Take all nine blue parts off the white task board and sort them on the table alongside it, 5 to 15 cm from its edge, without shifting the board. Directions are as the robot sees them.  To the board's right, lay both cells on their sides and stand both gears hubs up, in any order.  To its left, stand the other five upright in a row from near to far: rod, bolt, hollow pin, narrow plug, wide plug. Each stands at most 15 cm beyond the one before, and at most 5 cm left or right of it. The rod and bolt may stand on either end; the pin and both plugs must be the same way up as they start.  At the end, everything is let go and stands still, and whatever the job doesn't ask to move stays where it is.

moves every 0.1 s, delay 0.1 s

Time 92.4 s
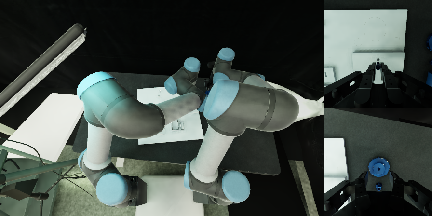C563 R574735402499600500600501509046 L531733385500600500600500509011

hold
hold
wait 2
L485499502
L444499506
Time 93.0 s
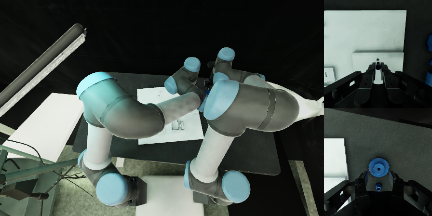C563 R574734402500600500600500509046 L531733386500600500600500509011

L390499505
L344500494
L389500491
L383503476
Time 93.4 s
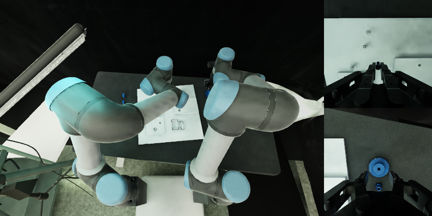C563 R574734402500600500600500509046 L493732386500600500600500509011

L376506459
L390506461
L410506455
L427507454
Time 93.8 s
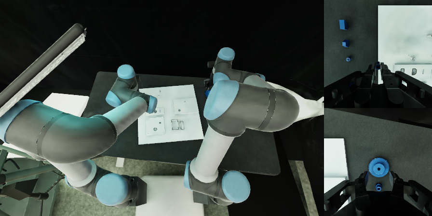C563 R574734402500600500600500509046 L455733376500600500600500509011

L425508451
L468505476
L492503493
L500502498
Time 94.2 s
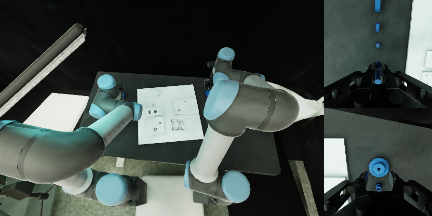C563 R574734402500600500600500509046 L434735363500600500600500509011

L500502499
L500502499
L500501499
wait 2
R500496500500500500539 L499506499
R500493500500500500539 L499512498
R500490500500500500539 L499516498
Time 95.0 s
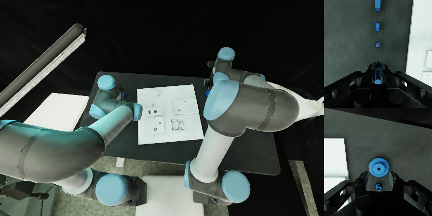C563 R574733402500600500600500509052 L434736363500600500600500509011

R500490499500500500527 L499516499
R500490499500500500515 L499514500
R500491499 L500513499
R500491500 L500509499
